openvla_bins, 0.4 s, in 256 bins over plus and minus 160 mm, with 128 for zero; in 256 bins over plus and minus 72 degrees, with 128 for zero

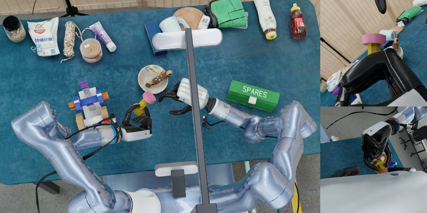R 21 -1 1339, -81 46 36, -58 -63 -52, 54, tips -8 87 126, -23 130 146, -25 79 89, -39 79 74, -58 82 68. L -63 0 1382, 14 -87 47, 78 39 48, 24, tips 3 97 119, 24 117 143, 24 77 86, 39 75 74, 56 75 66. Camera 1474, 0 -35 -94

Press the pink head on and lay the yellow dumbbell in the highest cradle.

128 128 128 128 128 128 153 128 128 128 128 128 128 128 128 128 128 128 128 128 128 128 90 92 147 122 138 73 0 128 128 128 128 128 128 128 128 128 128 128 128 128 128 128
